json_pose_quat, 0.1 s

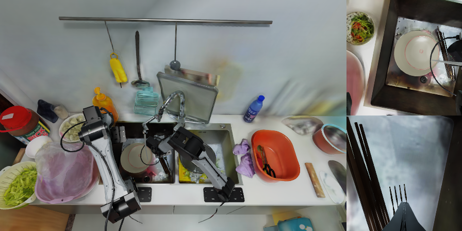R 296 82 58, 39 -6 -92, 20 -97 15, 0. L 190 305 448, 39 8 -92, 21 -98 0, 98. Camera -185 41 1178, 56 -2 -83, 0 -100 2
{"right": {"position": [0.296, 0.082, 0.058], "rotation": [0.055, 0.972, 0.115, 0.195], "gripper": 0.000}, "left": {"position": [0.190, 0.305, 0.448], "rotation": [0.021, -0.973, -0.102, -0.204], "gripper": 0.098}}

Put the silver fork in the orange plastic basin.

{"right": {"position": [0.294, 0.082, 0.059], "rotation": [0.044, 0.974, 0.122, 0.188]}}
